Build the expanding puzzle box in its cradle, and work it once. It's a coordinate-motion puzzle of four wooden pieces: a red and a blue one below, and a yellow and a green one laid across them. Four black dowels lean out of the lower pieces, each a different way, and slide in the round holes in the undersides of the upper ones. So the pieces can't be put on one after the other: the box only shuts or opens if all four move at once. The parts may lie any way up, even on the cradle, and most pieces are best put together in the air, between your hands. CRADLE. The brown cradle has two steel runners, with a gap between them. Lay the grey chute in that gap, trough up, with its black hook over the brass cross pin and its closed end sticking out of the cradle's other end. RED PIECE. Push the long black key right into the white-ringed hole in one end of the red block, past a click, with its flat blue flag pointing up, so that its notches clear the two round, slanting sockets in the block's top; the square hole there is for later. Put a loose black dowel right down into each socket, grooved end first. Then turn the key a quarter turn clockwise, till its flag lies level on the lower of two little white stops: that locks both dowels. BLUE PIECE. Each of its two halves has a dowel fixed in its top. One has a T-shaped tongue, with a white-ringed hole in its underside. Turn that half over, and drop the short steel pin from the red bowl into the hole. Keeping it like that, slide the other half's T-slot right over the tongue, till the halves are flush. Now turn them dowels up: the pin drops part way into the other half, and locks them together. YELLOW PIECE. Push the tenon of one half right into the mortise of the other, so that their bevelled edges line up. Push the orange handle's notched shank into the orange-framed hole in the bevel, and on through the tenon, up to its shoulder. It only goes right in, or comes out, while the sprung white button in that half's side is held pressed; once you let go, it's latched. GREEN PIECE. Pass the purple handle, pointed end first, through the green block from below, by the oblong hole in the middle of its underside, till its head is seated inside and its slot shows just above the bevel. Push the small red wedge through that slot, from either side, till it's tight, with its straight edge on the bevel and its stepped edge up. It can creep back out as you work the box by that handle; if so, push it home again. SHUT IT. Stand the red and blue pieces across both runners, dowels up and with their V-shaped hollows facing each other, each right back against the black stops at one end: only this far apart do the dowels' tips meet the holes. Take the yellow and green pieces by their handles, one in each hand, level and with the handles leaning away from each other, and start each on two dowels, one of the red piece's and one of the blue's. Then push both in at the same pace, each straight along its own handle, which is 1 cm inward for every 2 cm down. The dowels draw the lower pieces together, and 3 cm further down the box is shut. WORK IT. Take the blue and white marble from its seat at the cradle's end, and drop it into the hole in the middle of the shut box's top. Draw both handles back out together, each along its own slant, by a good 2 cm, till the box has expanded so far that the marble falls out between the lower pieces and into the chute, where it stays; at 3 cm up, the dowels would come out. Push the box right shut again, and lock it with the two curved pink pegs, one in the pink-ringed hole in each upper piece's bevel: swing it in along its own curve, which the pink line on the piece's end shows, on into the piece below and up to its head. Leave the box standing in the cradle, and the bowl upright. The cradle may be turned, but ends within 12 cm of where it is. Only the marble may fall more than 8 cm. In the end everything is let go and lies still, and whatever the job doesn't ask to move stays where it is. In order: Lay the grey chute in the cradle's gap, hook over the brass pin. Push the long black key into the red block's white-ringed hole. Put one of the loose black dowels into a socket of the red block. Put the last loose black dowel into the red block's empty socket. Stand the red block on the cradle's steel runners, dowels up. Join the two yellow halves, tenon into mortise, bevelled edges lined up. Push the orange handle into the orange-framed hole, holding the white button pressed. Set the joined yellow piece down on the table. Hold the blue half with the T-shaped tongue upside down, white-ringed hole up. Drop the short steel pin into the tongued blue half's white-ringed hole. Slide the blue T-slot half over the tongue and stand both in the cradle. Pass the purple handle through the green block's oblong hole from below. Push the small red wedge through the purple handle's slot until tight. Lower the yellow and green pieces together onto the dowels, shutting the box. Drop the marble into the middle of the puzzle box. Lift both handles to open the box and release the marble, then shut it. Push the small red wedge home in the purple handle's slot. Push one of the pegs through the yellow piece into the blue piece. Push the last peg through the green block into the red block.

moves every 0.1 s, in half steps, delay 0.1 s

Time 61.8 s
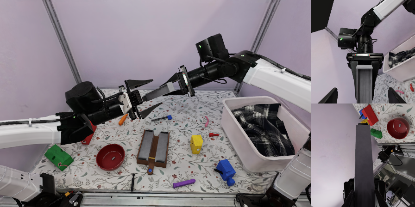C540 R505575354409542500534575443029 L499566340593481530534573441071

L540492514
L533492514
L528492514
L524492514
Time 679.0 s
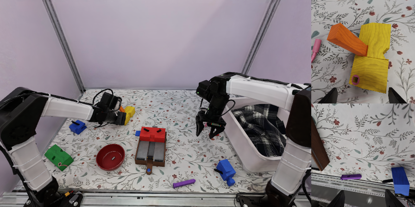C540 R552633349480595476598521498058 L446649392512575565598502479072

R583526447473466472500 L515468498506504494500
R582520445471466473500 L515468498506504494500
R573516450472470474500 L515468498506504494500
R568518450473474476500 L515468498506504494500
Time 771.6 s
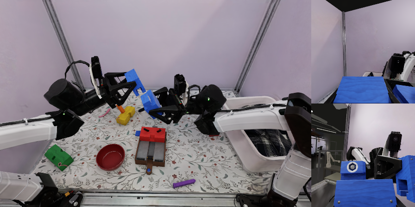C540 R493569331411467467471485594060 L482561349589463527530503405060

L497428458530506483490
L491432464525502484490
L490436466523500485490
L491440464522500486490
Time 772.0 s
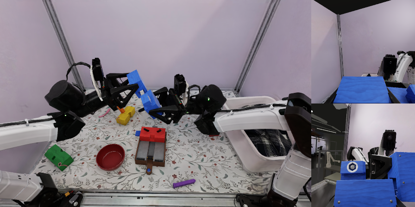C540 R493569331411467467471485594060 L484560345590462522527507404060

L489440467519498485490
L488442466519500485490
L487444464517502486490
L485446465517504486490
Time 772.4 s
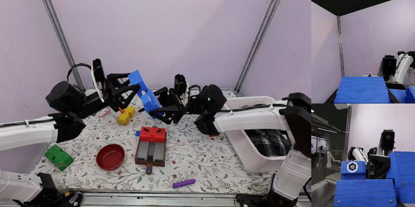C540 R493569330412467467470484594060 L485560345589461524529508405060

L484448468516504487490
R497502504 L484448468516504487490
R497502504 L484448468516506487490
L484448468516506487490
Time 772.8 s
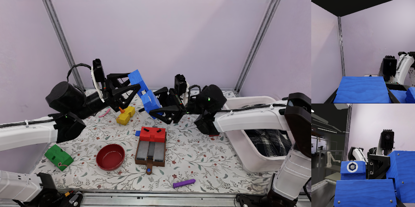C540 R493569330412467467470484594060 L485559344589461524530509405060

R497502504 L484450468516506487490
L484450468516506487490
L484450468516506487490
L484450468516506487490
L484450468516506488490
R497502504 L485452469516506488490
R497504504 L487456473515506489490
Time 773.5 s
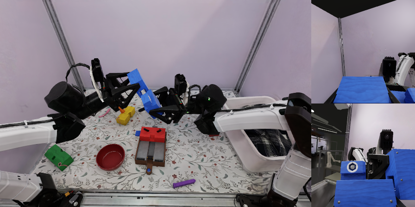C540 R493569330412467466470483594060 L484558344588459524530510405060

R499502503 L491466480511506491490
L491472489508502493490
L492472491508502493490
L492472491508502493490
L492472491508502493490
L492472491508502493490
L492472491508502493490
L492474491508502493490
L492474491508502493490
L492474491506502494490
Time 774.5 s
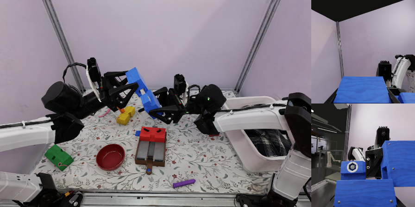C540 R493569331412467467470484594060 L484556342588457521529512405060

L493476492506502494490
L493478492504502495490
L493478492504502495490
L494480494504502495490
L494480494504502495490
L494480494504502495490
L494480494504502495490
L494480494504502495490
L496480493
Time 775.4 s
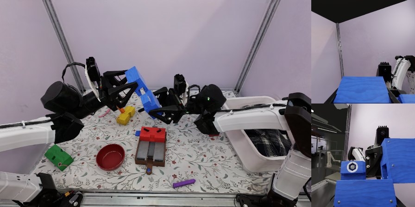C540 R493569331412467467470484594060 L484555341587456520529513405060

L496486493
L497494499
R502502492 L500508509495496503490
R502502492 L503516514493496504490
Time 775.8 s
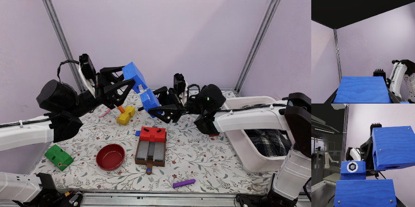C540 R493569332411466469473486595060 L483551339587452516526517405060

R502502492 L504518516491494505490
R502502492 L504518516491494505490
R502502492 L505518518491494505490
R502502492 L505518518491494505490
R502502492 L505518518491494505490
R502502492 L506518519491494505490
R502502492 L506520519491494505490
R502502492 L505518518491494505490
R503502494 L505518518491494505490
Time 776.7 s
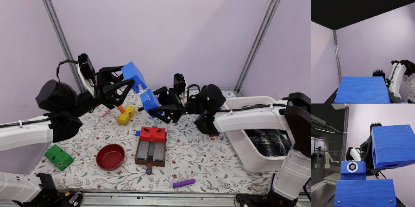C540 R493569332411467469472486595060 L483551338586452515526517405060

R502500495 L505518518491494505490
R503500496 L505518518491494505490
L505518518491494505490
L505518518491494505490
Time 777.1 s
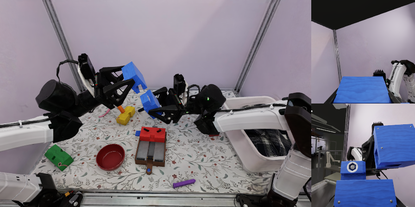C540 R493570331411467468471485595060 L483551338587452515526517405060

L504516516493496504490
L504512511495496503490
L502510508
L502510508
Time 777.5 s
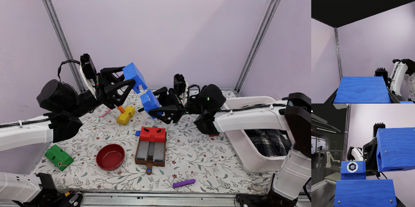C540 R493569331411467467471485594060 L483552339587453517527515405060

L502510508
L503508505
L503508505
L503508505
L504510503
L506510499
L507512496
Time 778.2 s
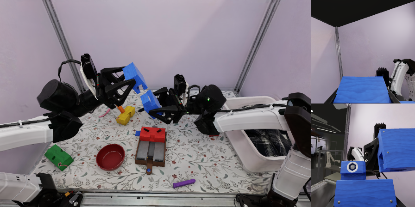C540 R493570331411467467471484594060 L483552340587454518528515405060

L509514492498502501490
L511516491
L511518491
L513520490499500503490
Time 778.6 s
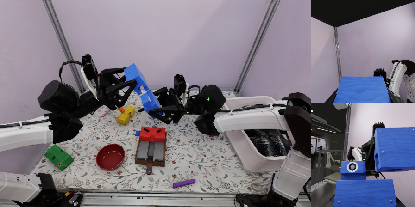C540 R493570331411467467471484594060 L484552338587453517526514404060

L512522493
L510524494500500504490
L508524498
L507524501
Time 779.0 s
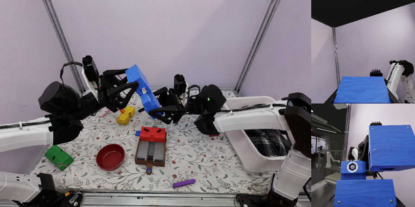C540 R493570331411467467471484594060 L485552336587453516525514404060

L505526502
L505526502
L505524504
L505526504
L505526504
L505526504
L505526504
L505526504
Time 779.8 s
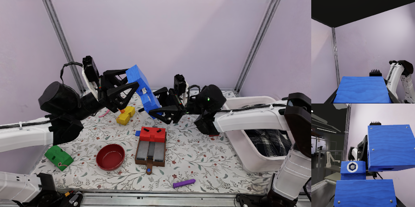C540 R493570331411467467471484594060 L486552336587453516525514404060

L505522504
L504516503
L503508501
L503506501
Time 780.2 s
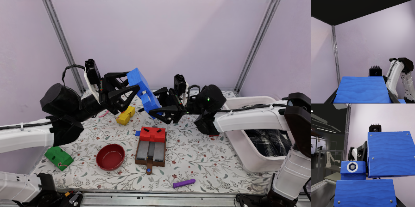C540 R493570331411467467471484594060 L486554336588455516525514404060

L503506501
L503504501
L503504501
L503504501
L501504502
L501504502
L501504502
L501504502
L501504502
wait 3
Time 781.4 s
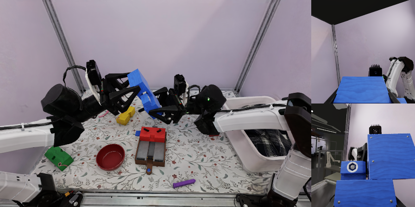C540 R493570331411467467471484594060 L486555336588455517525514404060

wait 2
L500500500
L501502497500498500490
hold
L503502496
L503502494502496499490
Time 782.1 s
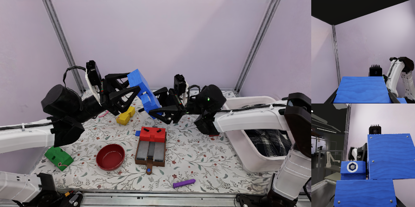C540 R493570331411467467471485594060 L486555336588455517526514404060

L502502492
L502502492
L502502492
L503504489
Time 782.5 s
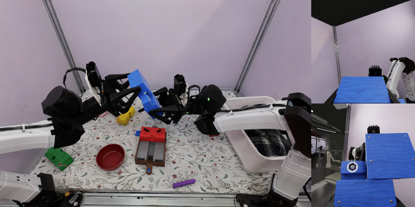C540 R493570331411467467471485594060 L487555335587454518527515405060

L503504489
L502504487
L504504486
L504504486
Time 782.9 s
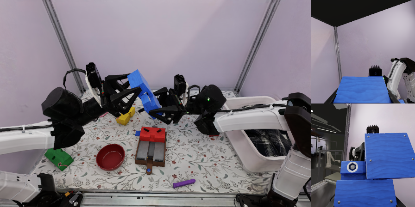C540 R493570331411467467471484594060 L487555335586453519529515405060

L504504486
L505504488500504504490
L505504488500506504490
L505504488500506504490
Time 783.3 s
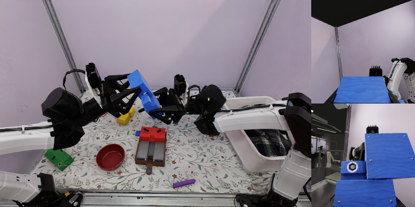C540 R493570331412467467471484594060 L487555335586453520530514406060

L505504488500506504490
L505504488498506505490
L505504488498504505490
L503504489497504504490
L503504489
L503504489
L503504489499504503490
